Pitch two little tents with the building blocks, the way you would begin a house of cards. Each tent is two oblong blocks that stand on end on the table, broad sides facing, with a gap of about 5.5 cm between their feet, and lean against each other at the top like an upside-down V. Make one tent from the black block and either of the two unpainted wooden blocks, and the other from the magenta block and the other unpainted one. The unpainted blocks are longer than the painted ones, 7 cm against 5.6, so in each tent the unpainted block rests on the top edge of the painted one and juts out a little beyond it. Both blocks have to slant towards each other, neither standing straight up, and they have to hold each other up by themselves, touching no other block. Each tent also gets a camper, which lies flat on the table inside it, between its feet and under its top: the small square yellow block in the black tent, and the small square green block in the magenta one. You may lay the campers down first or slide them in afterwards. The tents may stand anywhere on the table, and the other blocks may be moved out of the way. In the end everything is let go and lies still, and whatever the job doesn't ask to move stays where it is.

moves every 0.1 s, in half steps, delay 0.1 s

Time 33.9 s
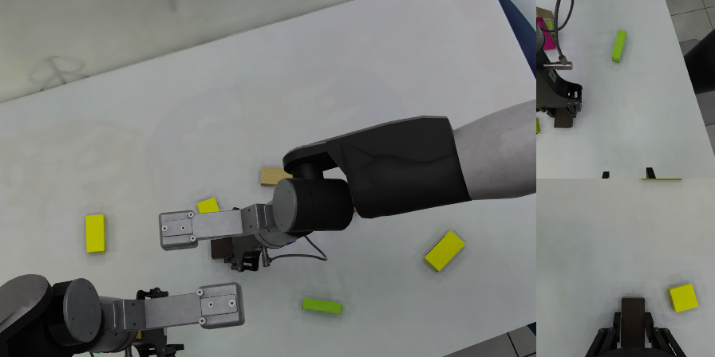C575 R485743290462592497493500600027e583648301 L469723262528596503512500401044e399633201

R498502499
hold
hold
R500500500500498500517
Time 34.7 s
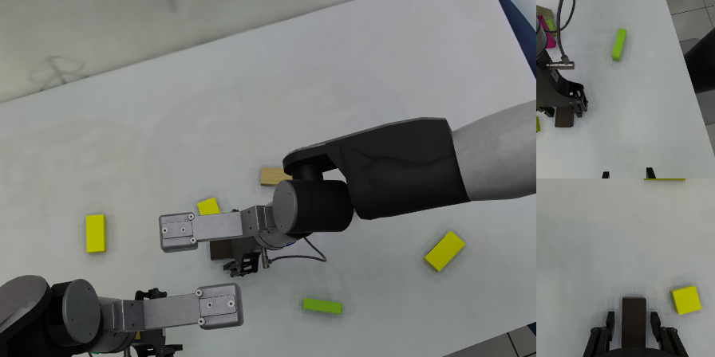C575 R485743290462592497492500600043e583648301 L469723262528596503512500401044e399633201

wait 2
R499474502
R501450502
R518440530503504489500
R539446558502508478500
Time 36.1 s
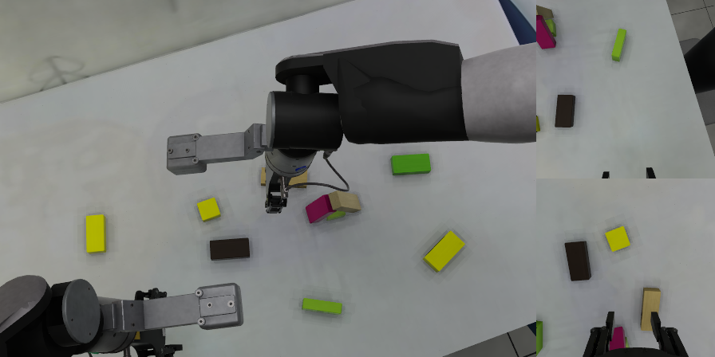C575 R501729311491600500503500600043e579629304 L469723262528596503512500401044e399633201

R512500514500502494500e477462499
R512500514500502494500e471454500
R512498522502500492500
R508500515502502494500
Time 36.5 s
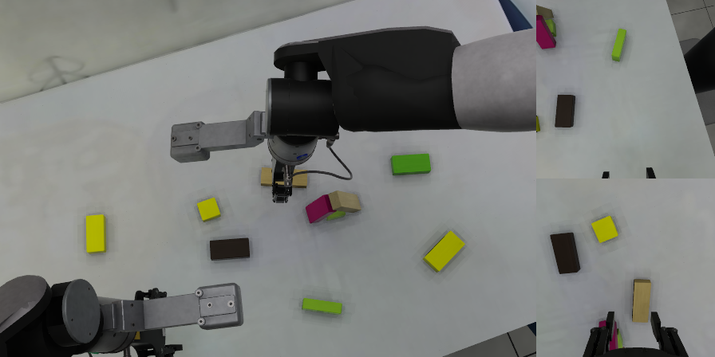C575 R504729314496600500504500600043e575623304 L469723262528596503512500401044e399633201

R507502512
R507502511499500496500e476468497
R507502511500500494500e470462495
R508496515504500495500
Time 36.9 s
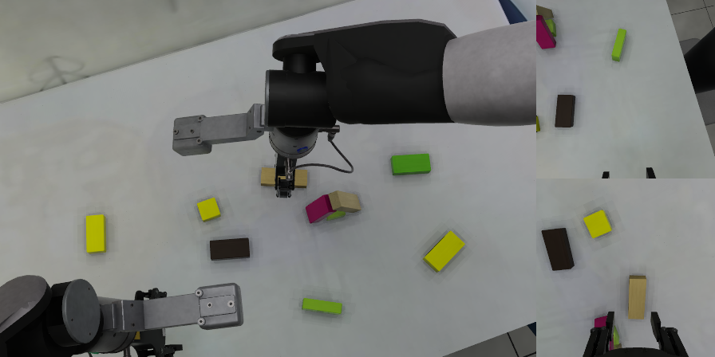C575 R505729316499600499505501600043e573620304 L469723262528596503512500401044e399633201

R503498505
hold
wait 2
R500524500
R500544500
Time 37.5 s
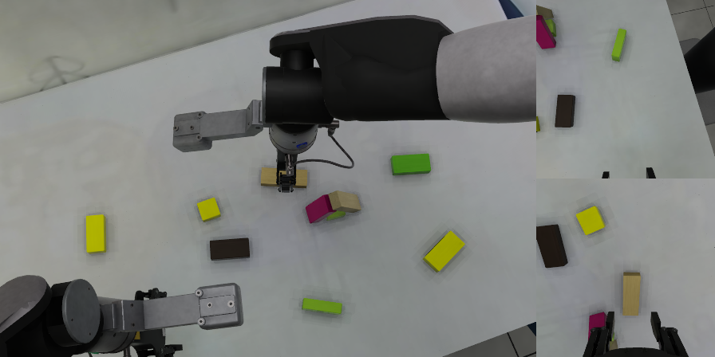C575 R506730318500600501506499600043e571619304 L469723262528596503512500401044e399633201

R503550497
R501536496
R501528498
R500524500
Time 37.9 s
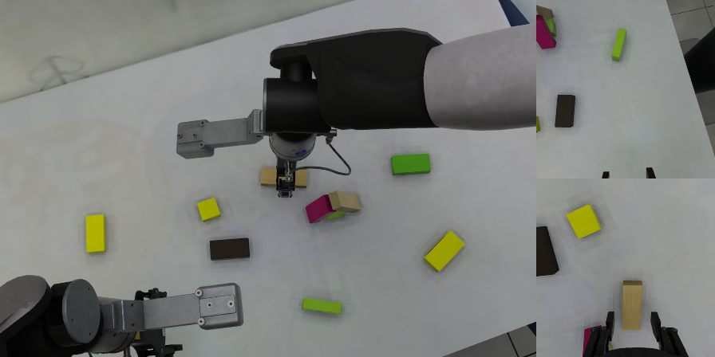C575 R506738318500600500506500600043e569623304 L469723262528596503512500401044e399633201

R501522498
R501518498
R501516498
R500514500
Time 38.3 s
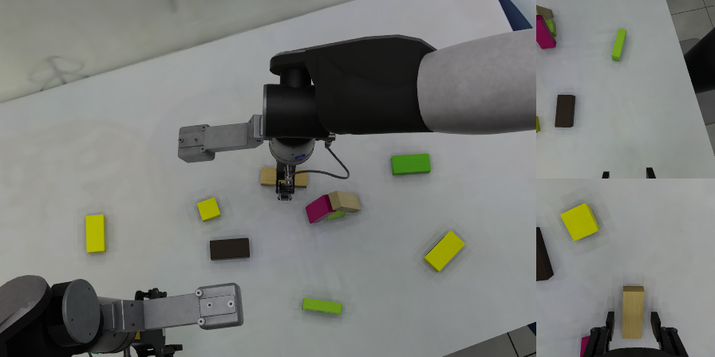C575 R506741317500600500506500600043e568626304 L469723262528596503512500401044e399633201

R500514500
R500516500
R501512498
R501506498500500500473
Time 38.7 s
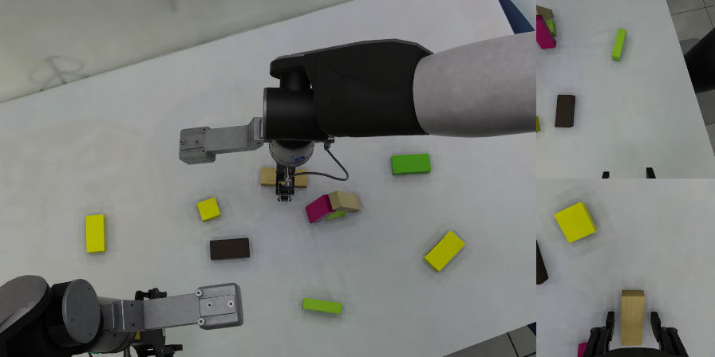C575 R506744317500600500506500600043e567627304 L469723262528596503512500401044e399633201

R500502500500500500473
R500500500500500500483
R498500499500500500492
R499500498500500500492
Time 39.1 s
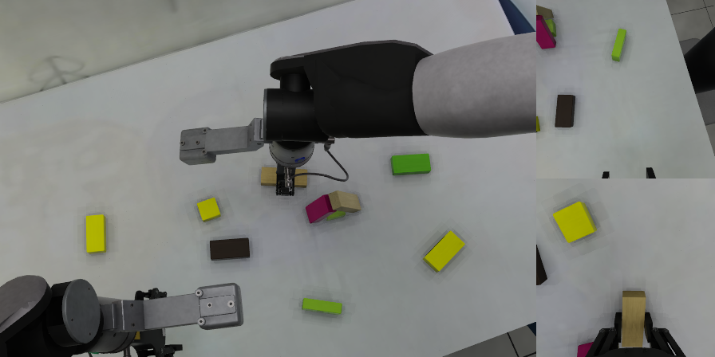C575 R506744318500600501506499600025e567627304 L469723262528596503512500401044e399633201

R501500498500500500492
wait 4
R501478502 L512502522500502508506
R501456504 L524506545500502515506
R501446523 L535504563500504515500
